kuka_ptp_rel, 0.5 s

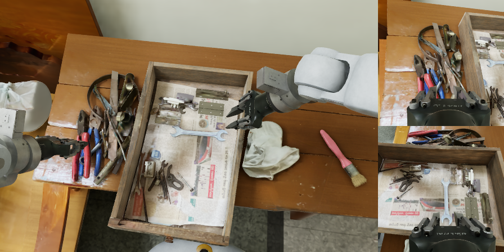R joints -135 -61 75 100 75 -18 -29, 431 -3 133, -2 51 -86, 100 2 -1, 30. L joints 61 35 20 -127 -115 11 4, 330 369 134, 44 -24 -87, -11 -97 21, 35. Camera 89 61 951, 36 4 -93, 12 -99 0

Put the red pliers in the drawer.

R: PTP_REL {A1 5.21, A2 10.04, A3 -3.31, A4 3.15, A5 -6.39, A6 1.56, A7 -6.98}
R: GRIP(29.8)
L: PTP_REL {A1 -0.01, A2 -3.91, A3 3.02, A4 0.35, A5 -9.16, A6 -4.78, A7 -8.11}
L: GRIP(36.5)
